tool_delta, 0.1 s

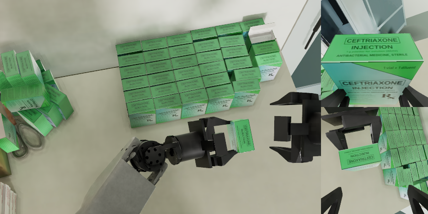R 232 750 280, -56 76 33, 2 -38 92, 83. L 164 848 292, 92 27 29, 18 36 -92, 59. Camera 1002, 0 92 39, 100 0 0

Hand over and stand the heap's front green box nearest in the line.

R512492487503502487501 L523490521494504507497
